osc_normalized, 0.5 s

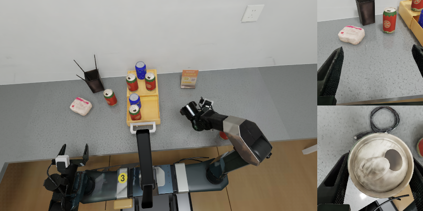R 248 -292 161, 54 -34 -77, -52 -85 1, 64. L 128 323 204, 100 -5 -8, -5 -100 -6, 89. Camera -142 -49 978, 51 -2 -86, -8 -100 -2

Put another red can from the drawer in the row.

[-0.280, -0.398, -0.378, -0.015, 0.032, -0.468, 0.47, 0.000, 0.000, 0.000, 0.000, 0.000, 0.000, -1.00]
